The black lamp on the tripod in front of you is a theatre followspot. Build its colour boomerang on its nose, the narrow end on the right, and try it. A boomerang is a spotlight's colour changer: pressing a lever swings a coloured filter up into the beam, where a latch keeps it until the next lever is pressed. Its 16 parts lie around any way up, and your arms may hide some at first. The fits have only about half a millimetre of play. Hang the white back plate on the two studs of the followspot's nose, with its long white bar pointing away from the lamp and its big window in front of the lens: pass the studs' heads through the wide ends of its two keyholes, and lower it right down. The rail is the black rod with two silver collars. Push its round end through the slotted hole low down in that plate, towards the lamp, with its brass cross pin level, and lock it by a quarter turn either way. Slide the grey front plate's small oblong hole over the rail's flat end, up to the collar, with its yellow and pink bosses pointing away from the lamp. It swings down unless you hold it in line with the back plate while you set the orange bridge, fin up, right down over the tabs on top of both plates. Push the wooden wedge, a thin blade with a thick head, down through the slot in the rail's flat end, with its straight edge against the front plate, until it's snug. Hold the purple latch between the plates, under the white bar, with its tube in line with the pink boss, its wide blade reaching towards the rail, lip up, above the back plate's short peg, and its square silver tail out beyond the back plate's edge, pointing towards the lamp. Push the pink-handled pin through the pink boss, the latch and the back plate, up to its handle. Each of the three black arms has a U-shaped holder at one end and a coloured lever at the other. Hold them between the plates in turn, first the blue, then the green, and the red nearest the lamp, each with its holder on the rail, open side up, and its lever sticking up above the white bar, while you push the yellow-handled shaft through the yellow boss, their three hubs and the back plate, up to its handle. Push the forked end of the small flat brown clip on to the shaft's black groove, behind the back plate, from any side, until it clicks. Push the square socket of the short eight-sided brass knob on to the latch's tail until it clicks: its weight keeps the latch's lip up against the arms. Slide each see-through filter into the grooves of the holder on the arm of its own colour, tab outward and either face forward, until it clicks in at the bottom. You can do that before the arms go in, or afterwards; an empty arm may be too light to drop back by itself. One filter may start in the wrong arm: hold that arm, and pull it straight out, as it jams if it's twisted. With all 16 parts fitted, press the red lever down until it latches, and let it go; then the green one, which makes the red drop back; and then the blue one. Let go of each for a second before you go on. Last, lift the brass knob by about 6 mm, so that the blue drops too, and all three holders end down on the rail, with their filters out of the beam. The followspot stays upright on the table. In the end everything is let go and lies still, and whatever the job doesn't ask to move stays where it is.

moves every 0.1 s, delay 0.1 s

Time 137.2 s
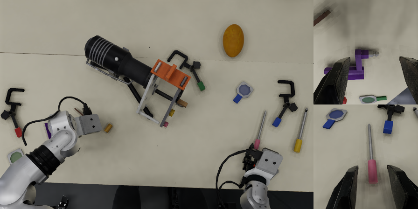C575 R572701272532552579593500463033e558672192 L438702278486599494533499405059e428644244

R501501498 L491497505500497503500
L495495508502498501500
L497493510504498500500
L499492510504498500500
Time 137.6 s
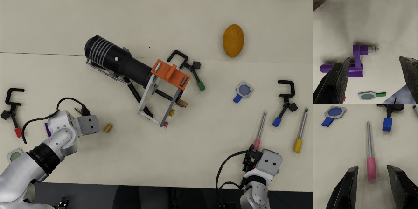C575 R572702271532553579593500463033e558672191 L436703276483598491533497406059e428643244

L499492510504498500500
L498492510504498500500
L498494508503498500500
L499496506
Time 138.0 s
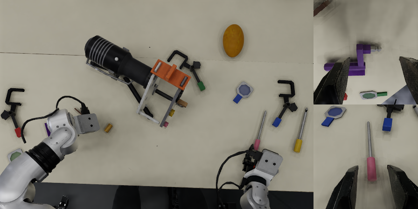C575 R572702271532553579593500463033e558671191 L436702278483598492534498406059e429643245

L499497503
hold
hold
hold
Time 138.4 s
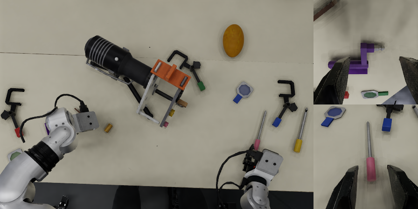C575 R572702271532553579593500463033e558672191 L435701279483598493535500406059e429643245

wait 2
R500505503 L499506500
R500510505500499500500 L499511500
R501513505 L500514499
R501513504499498500500 L501513499
R500509503 L501509499
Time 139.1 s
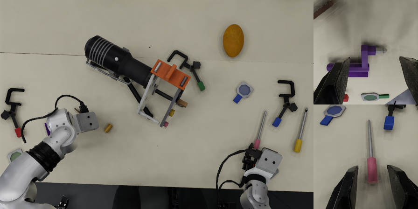C575 R573704273531553579593501463033e558672192 L435704279483598494535500406059e429644245

R500508503 L501508499
R501508504 L501509498
R501509505 L501511498
R501509504 L501510498
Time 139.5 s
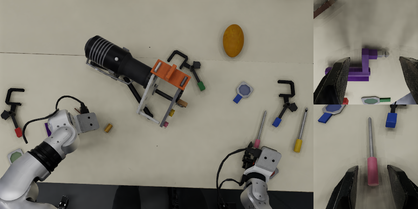C575 R573706274530553579593501464033e558673193 L434706279482598494535501406059e429645245

R500507502 L501507498
R500504501 L501505498
R499502501500500499467 L502504498499501499460
R499502501500500499467 L502503498499501499460
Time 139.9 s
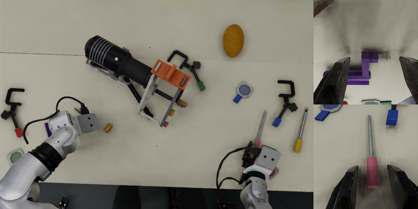C575 R574708274530553579593501464033e558673194 L434708279482598494535501406059e429646245

R499502501500500499481 L502503498499501499460
R499502500500499500489 L502503498499501499465
R499502500499499500489 L502503498499501500465
R499502500499500500489 L502502498499501500465
